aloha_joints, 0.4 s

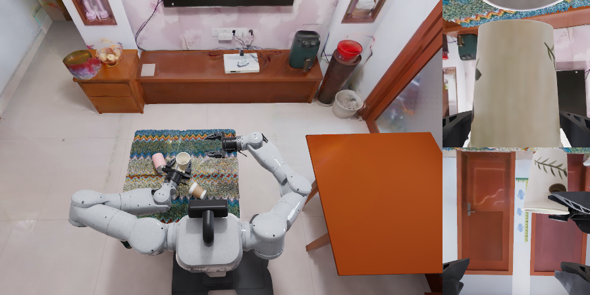R joints -32 -52 23 -73 -120 3 -59, 482 34 294, 0 99 -13, -100 0 0, 77. L joints -6 -21 54 -131 117 25 -51, 434 158 228, 94 -28 -21, 30 95 5, 67. Camera -163 -47 1362, 51 0 -86, -1 -100 -1
[-0.103, -0.360, 0.939, -2.285, 2.041, 0.438, -0.882, 0.85, -0.554, -0.916, 0.394, -1.275, -2.090, 0.057, -1.028, 0.98]

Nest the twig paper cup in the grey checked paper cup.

[-0.012, -0.412, 0.933, -2.208, 2.106, 0.569, -0.944, 0.83, -0.554, -0.916, 0.394, -1.275, -2.090, 0.057, -1.028, 1.00]
